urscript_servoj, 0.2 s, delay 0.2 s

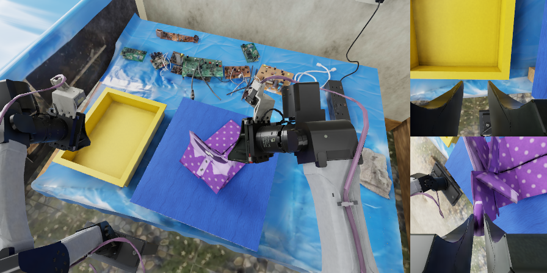R joints 21 101 118 -78 -40 0, 293 -40 320, 12 73 -68, 56 -61 -56, 12. L joints 35 74 84 -72 20 32, 240 388 261, 56 -3 -83, -3 -100 1, 29. Camera 67 -34 814, 45 14 -88, 29 -96 0
servoj([0.3646, 1.7656, 2.0510, -1.3564, -0.6942, 0.0024]) # right
rq_move(221) # right
servoj([0.6065, 1.2860, 1.4639, -1.2535, 0.3497, 0.5503]) # left
rq_move(169) # left

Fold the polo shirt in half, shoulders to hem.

servoj([0.1839, 1.9686, 2.2087, -1.5122, -0.9521, -0.1873]) # right
rq_move(255) # right
rq_move(168) # left
